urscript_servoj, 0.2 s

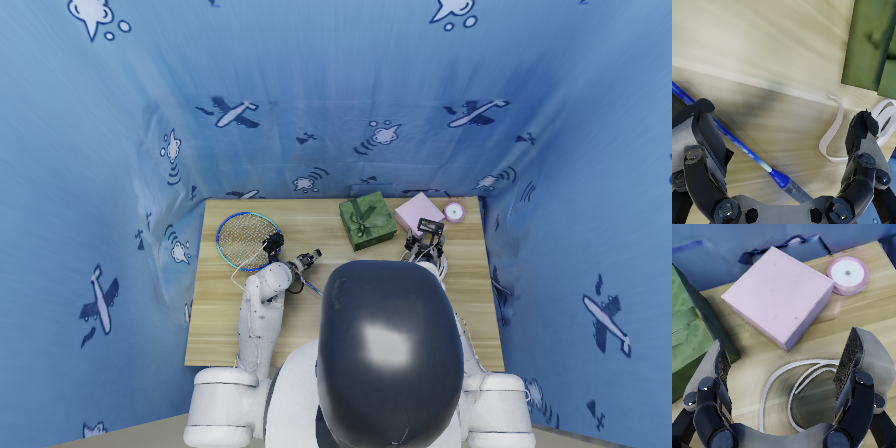R joints -87 -71 68 -114 -81 41 43, 475 -227 143, 85 -18 -49, -24 -97 -5, 94. L joints 90 -88 -85 -112 54 30 -65, 403 150 79, 51 -34 -79, 33 -77 55, 103. Camera 54 39 1244, 38 1 -92, 2 -100 -1
servoj([-1.5102, -1.2389, 1.1888, -1.9943, -1.4200, 0.7228, 0.7450]) # right
rq_move(56) # right
servoj([1.5795, -1.5281, -1.4846, -1.9493, 0.9502, 0.5221, -1.1397]) # left
rq_move(36) # left

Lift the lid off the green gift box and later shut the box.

servoj([-1.3314, -1.2746, 1.2105, -1.8146, -1.4894, 0.7666, 0.8928]) # right
rq_move(54) # right
servoj([1.4702, -1.4474, -1.3847, -1.9090, 0.9681, 0.3809, -1.1946]) # left
rq_move(34) # left
